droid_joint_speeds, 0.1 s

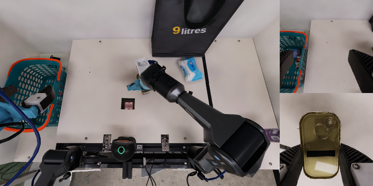R joints 39 101 -75 -7 56 28, 310 -49 226, 23 8 -97, 29 -96 -1, 53. L joints -2 42 -67 -1 68 0, 211 283 470, 78 -2 -63, -1 -100 2, 95. Camera 92 -33 827, 29 1 -96, 0 -100 -1

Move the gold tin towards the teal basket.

[0.07, 0.20, -0.24, -0.01, 0.06, 0.09, 0.56, 0.00, 0.00, 0.00, 0.00, 0.00, 0.00, 0.00]
